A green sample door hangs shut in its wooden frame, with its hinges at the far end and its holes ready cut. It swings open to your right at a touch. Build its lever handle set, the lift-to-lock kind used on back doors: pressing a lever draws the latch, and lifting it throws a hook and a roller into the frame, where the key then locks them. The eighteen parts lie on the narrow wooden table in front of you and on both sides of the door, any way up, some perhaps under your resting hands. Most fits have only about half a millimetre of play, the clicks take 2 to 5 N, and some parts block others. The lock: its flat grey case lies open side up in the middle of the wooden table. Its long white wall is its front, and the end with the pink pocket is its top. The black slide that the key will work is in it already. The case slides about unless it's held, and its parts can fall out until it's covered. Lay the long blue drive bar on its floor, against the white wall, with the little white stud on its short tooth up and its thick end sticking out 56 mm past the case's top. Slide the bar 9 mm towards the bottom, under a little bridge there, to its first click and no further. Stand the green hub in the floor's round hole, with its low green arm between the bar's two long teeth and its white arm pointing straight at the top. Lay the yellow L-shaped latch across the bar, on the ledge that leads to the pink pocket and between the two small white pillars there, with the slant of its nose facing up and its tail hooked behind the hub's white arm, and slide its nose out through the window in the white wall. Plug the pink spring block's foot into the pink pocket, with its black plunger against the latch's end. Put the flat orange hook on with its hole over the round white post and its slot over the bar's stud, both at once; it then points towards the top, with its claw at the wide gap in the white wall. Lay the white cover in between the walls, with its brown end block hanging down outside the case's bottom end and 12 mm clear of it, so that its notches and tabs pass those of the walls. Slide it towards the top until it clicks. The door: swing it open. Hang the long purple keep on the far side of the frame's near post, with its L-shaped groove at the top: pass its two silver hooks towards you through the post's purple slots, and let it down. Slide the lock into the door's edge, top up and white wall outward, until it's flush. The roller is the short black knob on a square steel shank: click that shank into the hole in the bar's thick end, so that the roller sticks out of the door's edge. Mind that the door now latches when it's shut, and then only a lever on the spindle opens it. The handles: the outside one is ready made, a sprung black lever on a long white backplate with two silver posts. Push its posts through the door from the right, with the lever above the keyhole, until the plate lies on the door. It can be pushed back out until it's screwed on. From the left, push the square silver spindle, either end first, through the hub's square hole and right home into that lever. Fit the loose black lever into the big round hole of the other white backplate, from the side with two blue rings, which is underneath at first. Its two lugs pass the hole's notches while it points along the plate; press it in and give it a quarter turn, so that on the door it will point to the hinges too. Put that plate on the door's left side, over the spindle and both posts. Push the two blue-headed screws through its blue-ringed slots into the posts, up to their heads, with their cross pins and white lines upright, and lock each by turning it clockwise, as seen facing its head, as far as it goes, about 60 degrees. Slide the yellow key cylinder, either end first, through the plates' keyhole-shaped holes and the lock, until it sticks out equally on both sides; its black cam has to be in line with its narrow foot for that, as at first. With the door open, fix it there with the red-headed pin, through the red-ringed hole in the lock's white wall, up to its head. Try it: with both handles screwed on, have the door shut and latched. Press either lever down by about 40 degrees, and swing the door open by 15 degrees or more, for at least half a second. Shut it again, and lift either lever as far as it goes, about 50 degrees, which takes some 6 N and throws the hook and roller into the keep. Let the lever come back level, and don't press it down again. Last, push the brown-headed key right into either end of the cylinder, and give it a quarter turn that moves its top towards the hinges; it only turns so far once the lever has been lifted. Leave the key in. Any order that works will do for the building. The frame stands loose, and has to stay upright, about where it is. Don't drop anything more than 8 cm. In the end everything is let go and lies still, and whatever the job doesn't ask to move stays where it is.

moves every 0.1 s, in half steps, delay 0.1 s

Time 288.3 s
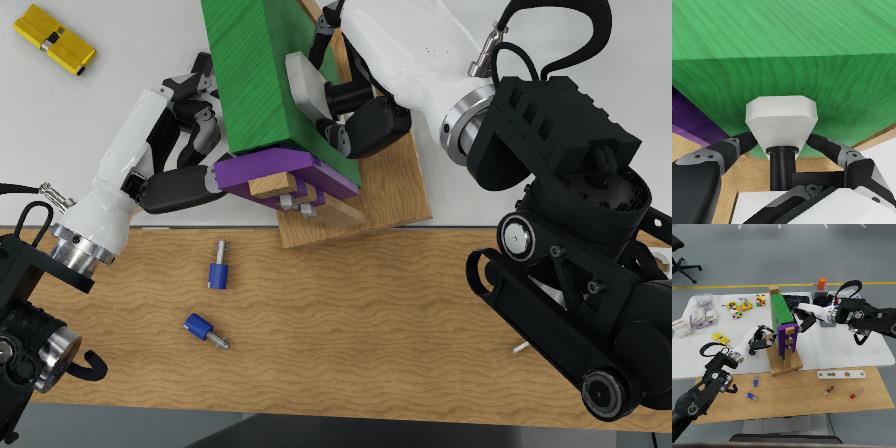C577 R464651290428568490485498599037e543586223 L449657287598509517482505598009e367651196

hold
hold
R498500500 L500500500500500500520
R500500500 L500500500500500500520
R500500500500500500522 L500500500500500500509
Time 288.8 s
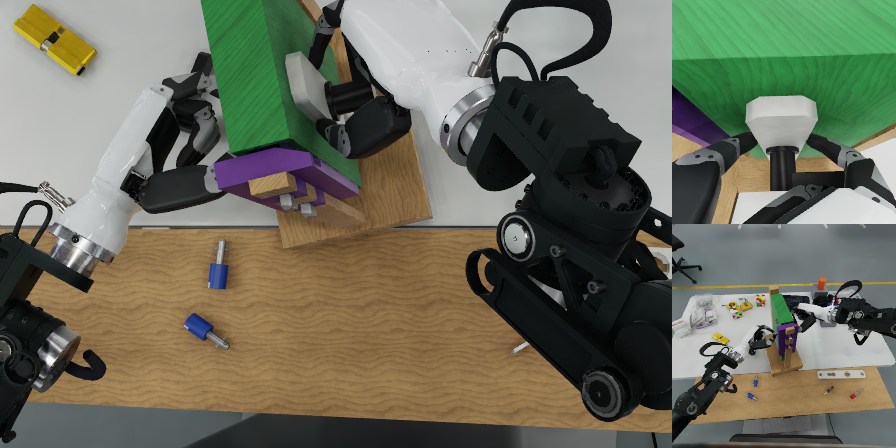C577 R464651290428568490485498599037e543586223 L449657287598509517483505598016e366651197

R500500500500500500522
R500500500500500500517
R500500500500500500506
hold
